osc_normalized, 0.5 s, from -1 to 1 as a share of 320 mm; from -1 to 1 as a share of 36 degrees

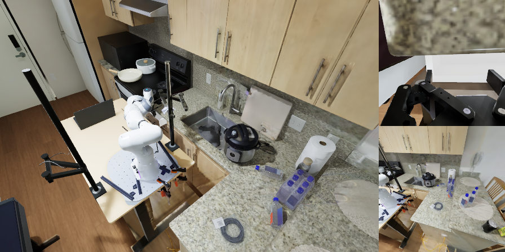R 458 676 111, 13 18 -97, -9 -98 -20, 88. Camera -324 -783 1353, 50 56 -66, 74 -67 0

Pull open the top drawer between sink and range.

[-0.111, 0.004, 0.000, -0.003, 0.092, -0.009, -1.00]
